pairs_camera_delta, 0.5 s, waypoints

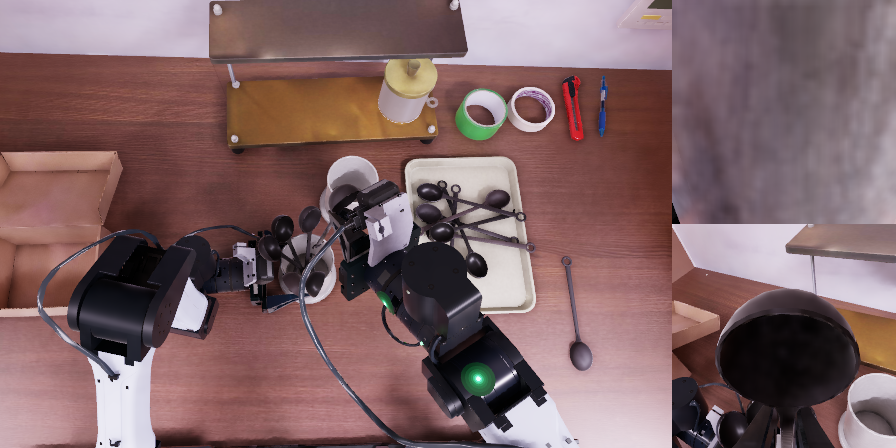R 5 -8 588, -57 -61 55, 82 -44 36, 12. L -58 79 824, 99 -6 12, 9 96 -28, 84. Camera 864, 5 -29 -96

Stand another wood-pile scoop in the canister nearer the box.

R: position x=-17 y=+27 z=+93 rotation rx=-4.0 ry=-5.3 rz=-2.3 grip=-12 | L: position x=-1 y=-1 z=-1 rotation rx=+0.4 ry=+0.0 rz=-0.4 grip=-14
